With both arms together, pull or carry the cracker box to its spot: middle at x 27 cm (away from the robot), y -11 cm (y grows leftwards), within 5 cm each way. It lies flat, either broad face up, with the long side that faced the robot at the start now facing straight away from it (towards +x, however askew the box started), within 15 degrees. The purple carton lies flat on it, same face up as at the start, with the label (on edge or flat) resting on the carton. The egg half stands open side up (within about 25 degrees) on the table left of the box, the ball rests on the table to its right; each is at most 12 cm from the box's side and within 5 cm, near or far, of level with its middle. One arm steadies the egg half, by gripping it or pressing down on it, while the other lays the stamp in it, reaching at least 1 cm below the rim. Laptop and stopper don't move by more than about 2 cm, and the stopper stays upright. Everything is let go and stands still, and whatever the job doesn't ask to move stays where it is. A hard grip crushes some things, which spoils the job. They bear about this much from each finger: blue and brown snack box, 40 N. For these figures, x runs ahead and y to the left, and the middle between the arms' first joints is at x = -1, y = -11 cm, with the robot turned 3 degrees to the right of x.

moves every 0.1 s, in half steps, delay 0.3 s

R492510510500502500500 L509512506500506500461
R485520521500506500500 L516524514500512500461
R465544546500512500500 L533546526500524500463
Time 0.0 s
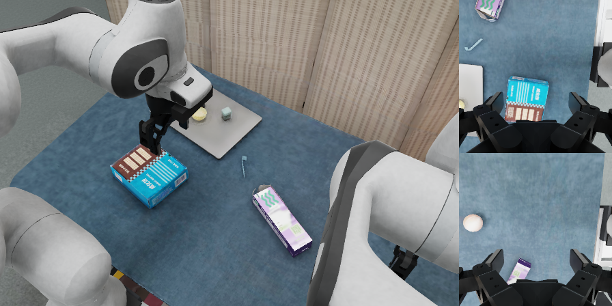C552 R576661322503600500447502415085e510578222 L472666388496600497444495417085e407577293

R447566566499518503500 L546570535497532499479
R431590586499522506500 L557592542497540502494
R425602595497524507500 L565606547495544503500
R424606597497526507500 L567610550495546503500
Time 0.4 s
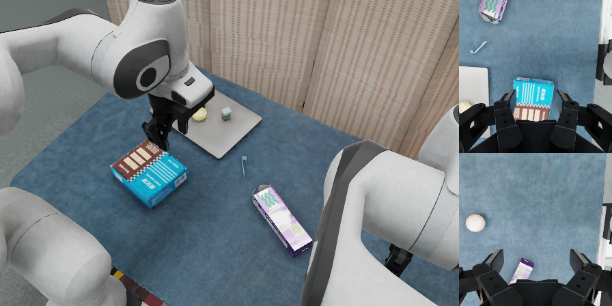C552 R575663325505600501445503417085e510577224 L474667390498600499439498421049e409576296

R424606597498526508500 L565608554495546503500
R425604599498526508500 L565602558497546502500
R425600599498526508500 L566598563497548502500
R426598604498528508500 L567598562498548504500
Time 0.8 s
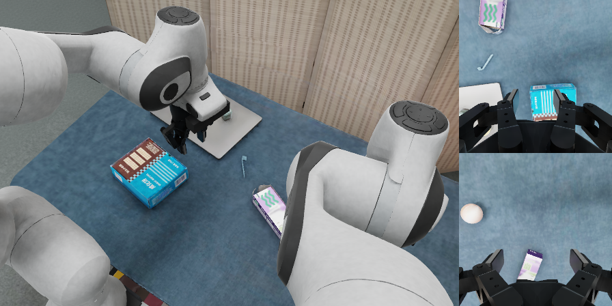C552 R565675338505600501436504424085e514573234 L484680396499600500424499435046e417571309

R424596605499528510500 L567598562498548504500
R425598606499528510500 L570600562498546504500
R427600605498526508500 L568600563499546503500
R432598602497524507500 L566598560498544501500
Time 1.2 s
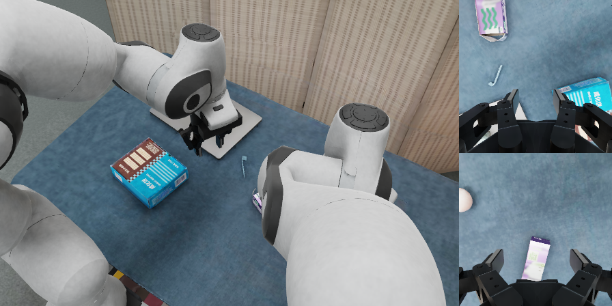C552 R554689351505600501426504432085e521570250 L493693404500600500411500455046e429569325

R435596600496524505500 L562596558498544501500
R448580582496520505500 L554582549498536501500
R458566569496516505500 L548568538498530501500
R476542544498510504500 L534546524498518501500
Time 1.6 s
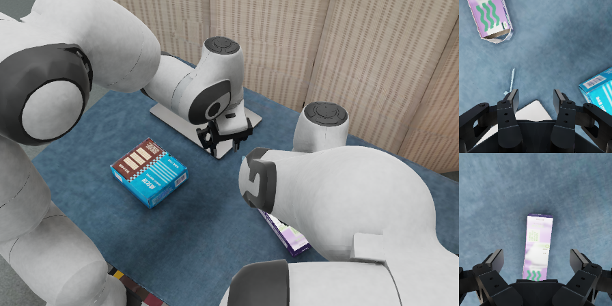C552 R543701365502600501418503443085e530571268 L502706412501600501403501477046e441572339

R488524526 L525526513498510501500
R497512514 L515514505498506501500
R500506507 L510508501
R500504504 L508506497
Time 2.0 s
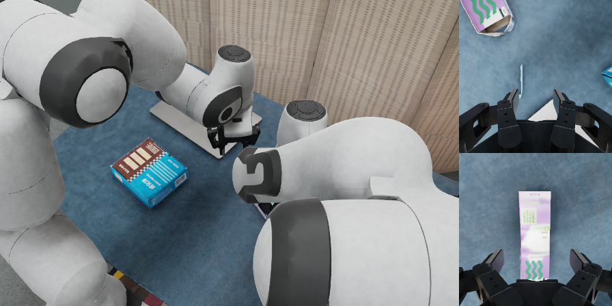C552 R537710373499600500414499449085e536574281 L507715417500600500401500490046e449577348

R500506504 L507508496
R500506504 L505508497
R499506503 L504508500
R499506503 L503508501
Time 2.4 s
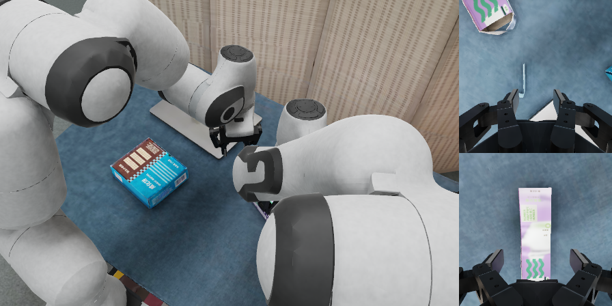C552 R537710374500600500414500450085e537575282 L508715418500600501400500491046e450577349

R499506503 L501504502
R499504503
hold
hold
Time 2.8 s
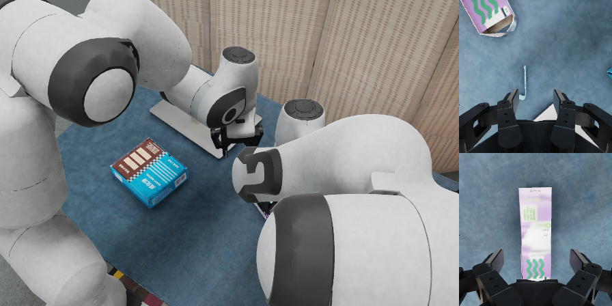C552 R537711374500600500413500450085e537575283 L509716418500600500400500492046e451578350

hold
hold
hold
hold
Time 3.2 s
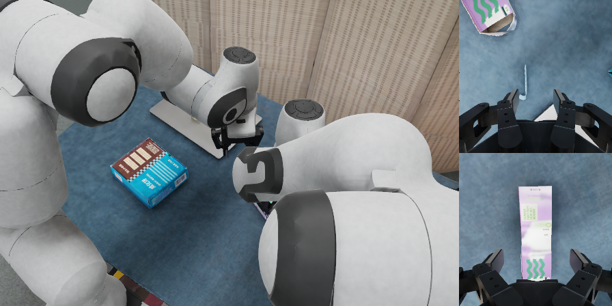C552 R537711375500600500413500450085e537575284 L509716418500600500400500492046e451578350

R500518500 L507516500
R500538500500498500500 L518534503
R498560501 L528554504
R497576499499496503500 L535570506
R497576499 L533576508
R497570499 L526574507
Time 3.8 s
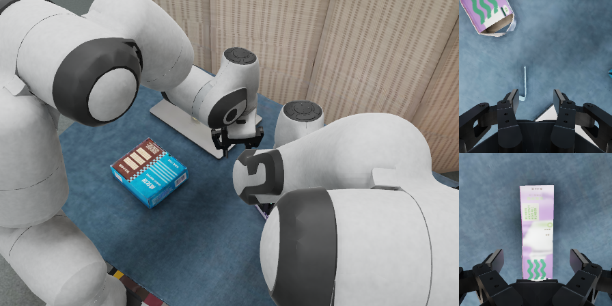C552 R537713375501600500414501449085e538576285 L509717418499600499400499492046e452579351

R498558501 L520558506
R498550504 L516542507
R499534506 L515522505
R499524506 L514512503502496496500
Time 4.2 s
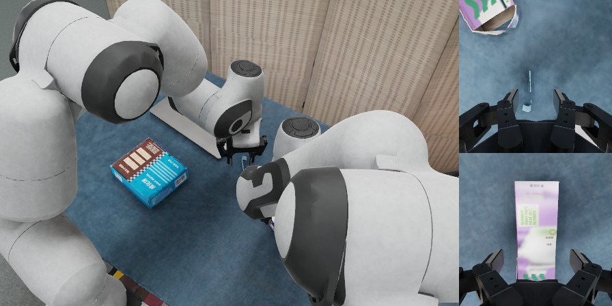C552 R537724375500600500415500448085e542580292 L512727418498600499400498494046e458583356

R499512506 L513504501502496496500
R500504504 L513504501502496496500
R500500504 L510504501502496496486
R502498503 L510506501502496496486
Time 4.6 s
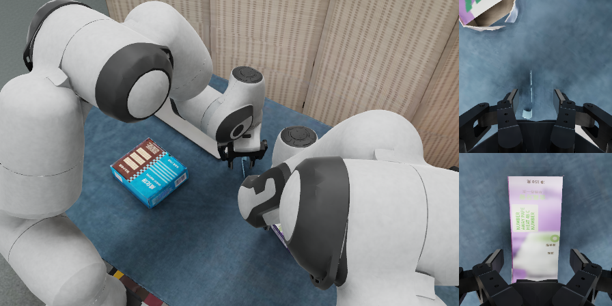C552 R536730374499600499415499448085e543583297 L512731418498600499400498494046e460585359

R502498503502502499491 L510506501502496496474
R501500502502502499491 L510506501502496496487
R501500502500500500481 L510506501502496496476
R500500500500500500490 L510506501502496496488
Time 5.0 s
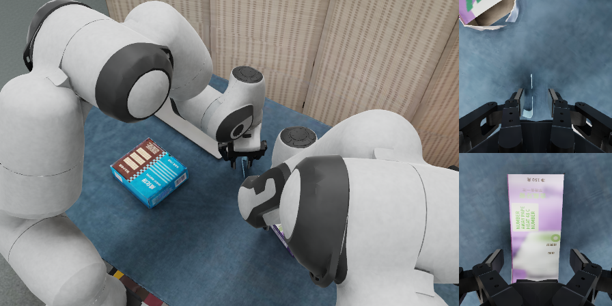C552 R536731375499600500415499448085e543584297 L513731418498600499400498494032e460585359

R500500500500500500481 L509506499502498496482
R500500500500500500490 L507504496501498497493
R500500500500500500480 L504504495499498498494
R500500500500500500489 L500502496
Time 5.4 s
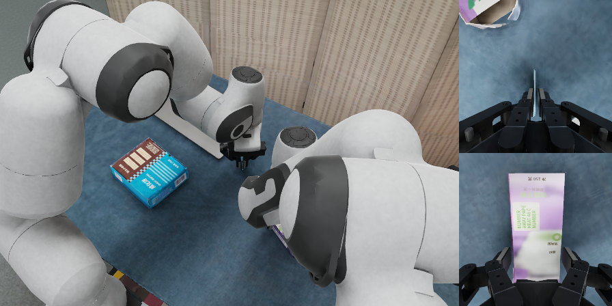C552 R537730375500600500414500449066e543584297 L513731419499600499400499494007e460586359

R500500500500500500483
R499500498500500500484 L497500499
R499500498500500500484 L497496499
R499500498500500500484 L496492500
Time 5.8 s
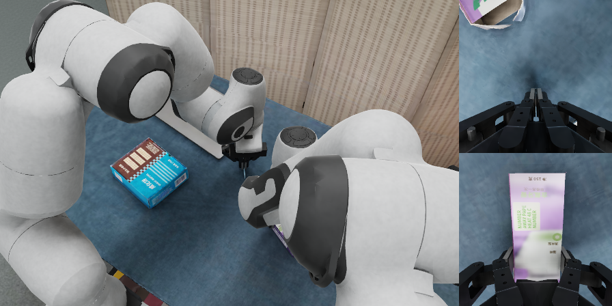C552 R537730375500600500414500449054e543584297 L514731419500600500400500493002e460586359

R499480498 L496470500
R499458498 L497450499
R499420498 L497414499
R500386496 L496382498
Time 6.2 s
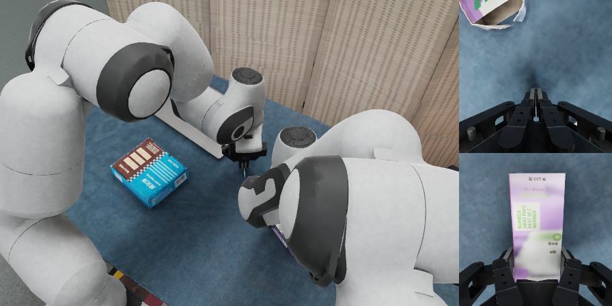C552 R537730375500600500414500449054e543583297 L514731419500600499400500492002e460586359

R502376492 L493374497
R505380485 L490380495
R504416481 L489414493
R502452477 L486448490
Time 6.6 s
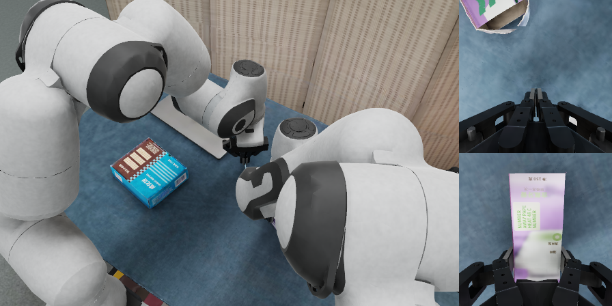C552 R536723377500600501414500449054e542581293 L515724419500600499400500493002e458583356

R501480476 L485474488
R498496475496498505490 L485488488
R501498478 L485490488
R501494487 L486488490
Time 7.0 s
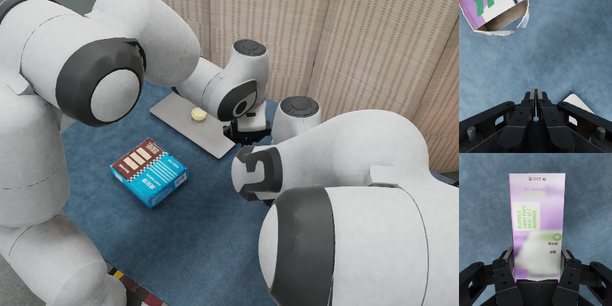C552 R537711378502600502414502449054e538576285 L516713420501600500400501492002e453579351

R500488493 L487486491
R499488498 L490486492
R498490501 L494486494
R498496501 L495490496
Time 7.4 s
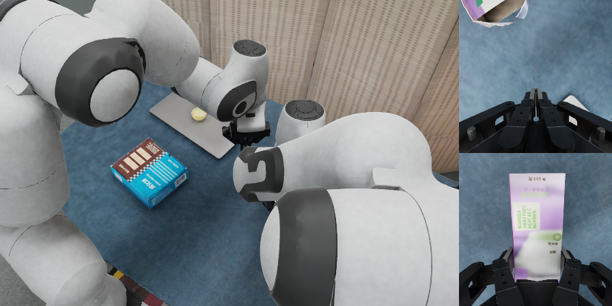C552 R537712375499600500414499449054e538576284 L515713419500600499400500492002e452578351

L496494498
R500504500
R498504501
R499504503 L501504502
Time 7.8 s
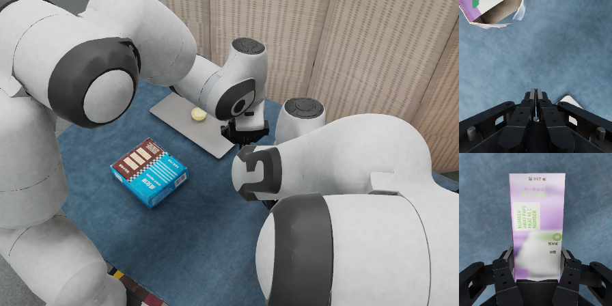C552 R537710375500600500414500448054e537575283 L514711418500600499400500492002e451578349

R499504503 L502504503
R499504503 L502504503
R499504503 L502504503
R499504503 L502504503
R499504503 L502504503
R499504503 L502504503
R499504503 L502504503
R499504503 L502504503
R499504503 L502504503
R499502503 L502504503
R498502504 L502504503
R498502504 L502504503
R499500506 L502504503
R499500506 L503502505
R500500504 L503500505
R500498504 L503500505
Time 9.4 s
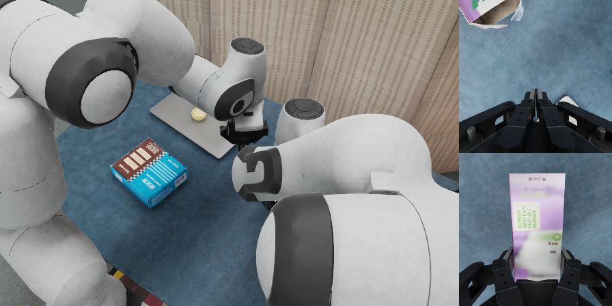C552 R537711374500600500414500449054e537575283 L514711418500600499400500492002e451577349

R500500504 L503498505
L502500503
hold
hold
hold
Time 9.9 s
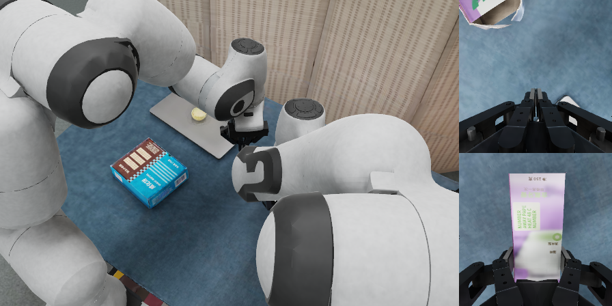C552 R537711375500600500414500448054e537575283 L514711418500600499400500492002e451577349

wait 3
L485498502502498499499
L471496506502494499499
R489498505 L442494508501490502499
R475498509499498498490 L415492508501484502499
R470498512 L411488504501484502499
R454500517499496498490 L400482502502482499499
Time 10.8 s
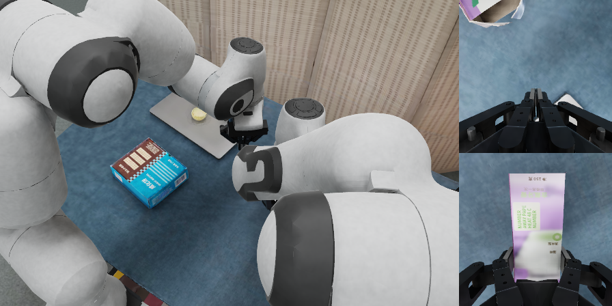C552 R536711375500600500414500448054e537575283 L513712420501600499400500491002e451577350

R445500521499494498490 L396474497502482499499
R436500526497494499490 L390470494502482499499
R446500522496494498490 L407470488502486499499
R442502525498494497490 L407472488502486499499
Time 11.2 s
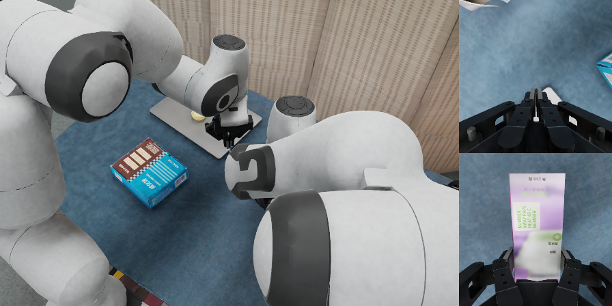C552 R531710377499600501415500447054e536576284 L502713424499600499401499483002e448577350

R439502527497494495490 L405474489502484499499
R431502529497492495490 L399476490501482497499
R441500526497494495490 L410478488501486497499
R440500528498494497490 L410476488502484496499
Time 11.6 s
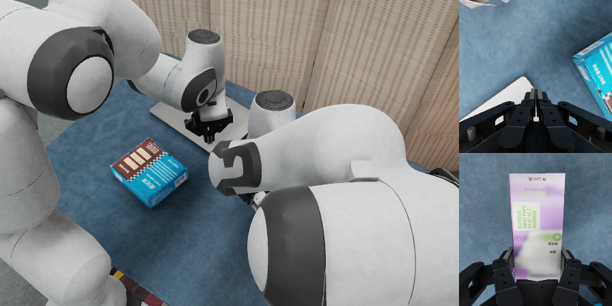C552 R521710381498600501417499445054e535577288 L489711426499600499403499475002e443575348

R439498531498494497490 L410476488503484498499
R433498533498492497490 L403476488503482498499
R443498529497494495490 L416478487502486499499
R440500528497494495490 L413478486502486499499
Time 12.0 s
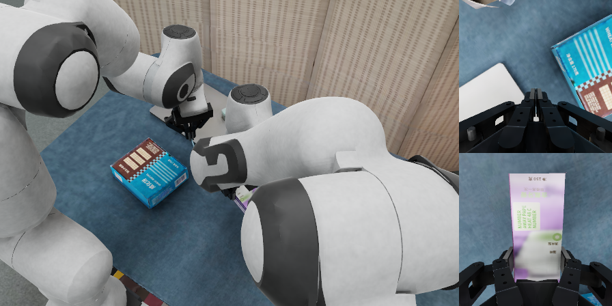C552 R510710385498600501419499442054e534579292 L476710428499600499405499467002e439573346

R438500532498492494490 L412478487501484497499
R431498536500492496490 L404478487501482497499
R442498532500494496490 L417478484501486497499
R439498531500494496490 L415478485501486497499
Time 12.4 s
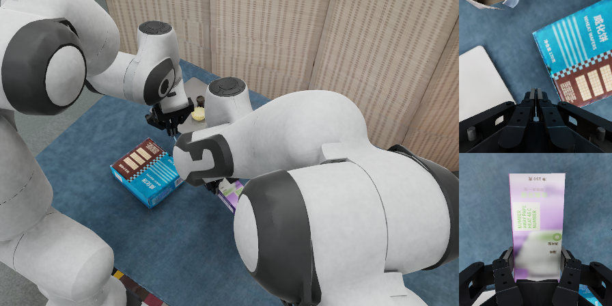C552 R500710389498600500421499439054e532582296 L463708430499600499409499460002e435572344

R439498534498494494490 L414476483500484500499
R432496535498492494490 L408476485500482500499
R443496533500494496490 L422478481499486498499
R441496535500494496490 L422478481499484498499
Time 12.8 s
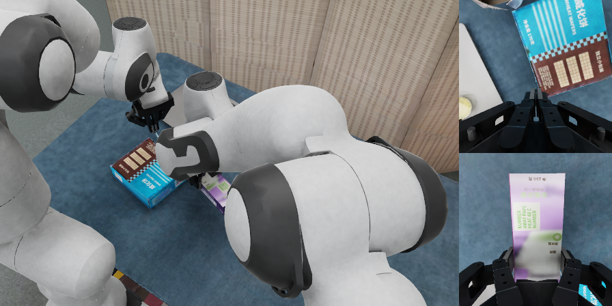C552 R489711394498600500423499436054e529585301 L450707433500600500412500452002e431572343

R441496537500494496490 L419480480498484497499
R436496541500494496490 L413478482498484497499
R445496537501494494490 L426480480498486497499
R442496539501494494490 L424478484498486497499
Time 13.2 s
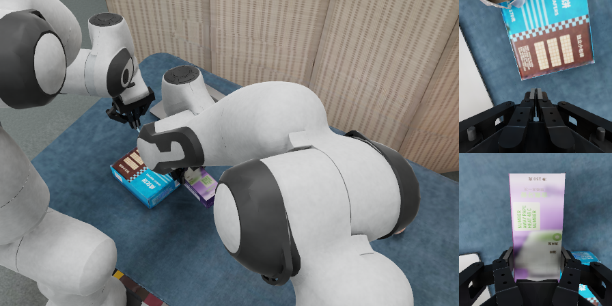C552 R478711398498600500425498433054e526589306 L438706435499600501417500445002e428571342

R440496540501494494490 L424476489498484497499
R433494544501494494490 L418474493496482498499
R445494540501496494490 L431476492496486498499
R441496542501494494490 L430478494498486497499
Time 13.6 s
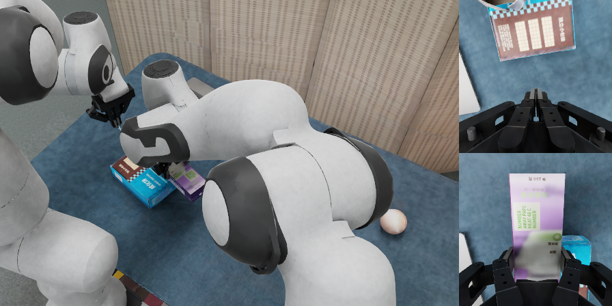C552 R467711402497600499428498431054e523594311 L425705436499600501421500438002e426571342

R441498542501494494490 L433480495499486498499
R444500542501494494490 L437484494496486498499
R460498537501496494490 L454488494496490498499
R473508531503498493490 L462490493496492498499
